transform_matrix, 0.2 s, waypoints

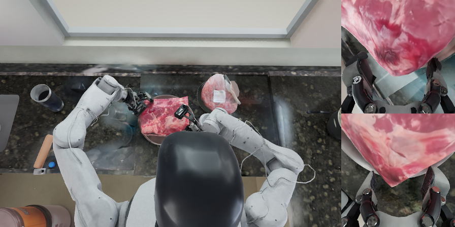R 397 -44 85, 17 44 -88, 79 -59 -14, 84. L 506 172 93, -6 -67 -74, -60 62 -51, 96. Camera 68 30 1164, 35 1 -94, 1 -100 -1
right matrix: 0.584 0.793 0.174 0.397 0.672 -0.592 0.445 -0.044 0.456 -0.143 -0.879 0.085; gripper: 0.084
left matrix: -0.798 -0.600 -0.062 0.506 -0.414 0.619 -0.667 0.172 0.438 -0.507 -0.742 0.093; gripper: 0.096

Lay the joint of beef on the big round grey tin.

right gripper: 0.085
left matrix: -0.795 -0.604 -0.056 0.507 -0.419 0.614 -0.669 0.173 0.438 -0.509 -0.741 0.094; gripper: 0.095
